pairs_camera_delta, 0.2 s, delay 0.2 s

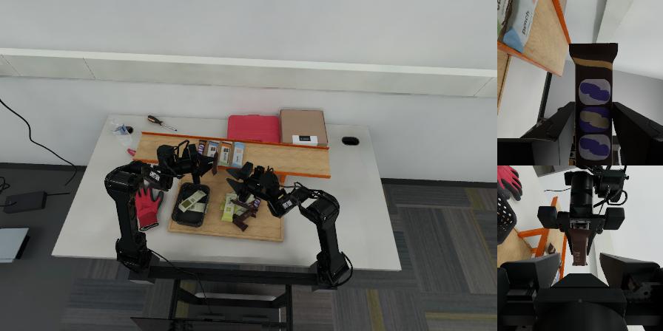R -76 40 1030, -87 -39 30, 4 -67 -74, 54. L -143 -13 1074, 95 -17 25, 7 -67 -74, 28. Camera 1213, 3 -50 -86

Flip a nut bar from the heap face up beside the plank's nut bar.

R: position x=+57 y=+20 z=+12 rotation rx=+3.2 ry=+12.9 rz=-12.3 grip=+10 | L: position x=-23 y=-27 z=+24 rotation rx=+4.7 ry=-17.5 rz=-0.9 grip=-15
